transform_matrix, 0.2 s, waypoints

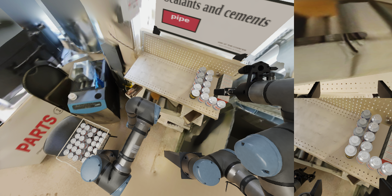R 368 -359 409, 47 1 -88, 2 -100 0, 88. L 469 -65 -277, 64 -30 -71, -41 -91 1, 88. Camera 120 2 874, 41 2 -91, 3 -100 -1
right matrix: 0.884 0.025 0.468 0.368 0.024 -1.000 0.008 -0.359 0.468 0.004 -0.884 0.409; gripper: 0.088
left matrix: 0.646 -0.412 0.642 0.469 -0.287 -0.911 -0.295 -0.065 0.707 0.006 -0.707 -0.277; gripper: 0.088

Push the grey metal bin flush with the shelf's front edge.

left matrix: 0.646 -0.413 0.642 0.494 -0.288 -0.911 -0.296 -0.074 0.707 0.006 -0.707 -0.277
